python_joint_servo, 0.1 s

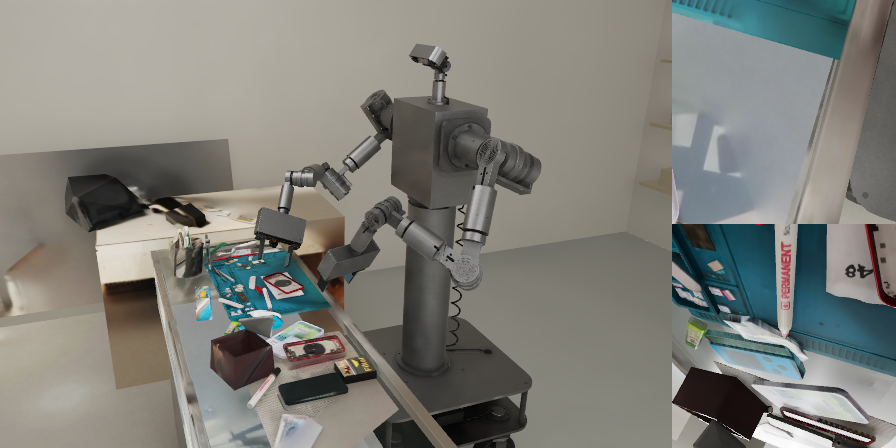R joints 145 -96 29 63 45 -56 -36, 526 -39 99, 36 56 -75, -92 10 -37, 81. L joints -116 -67 135 -114 -47 80 17, 418 219 121, 17 -55 -82, -95 -30 0, 82. Camera 946 1675 856, -32 -88 -34, -94 34 0
right.servo_j([2.525, -1.673, 0.508, 1.091, 0.787, -0.975, -0.634])
right.gripper.move(0.081)
left.servo_j([-2.019, -1.170, 2.352, -1.993, -0.825, 1.393, 0.289])
left.gripper.move(0.082)

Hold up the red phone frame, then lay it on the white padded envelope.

finish()
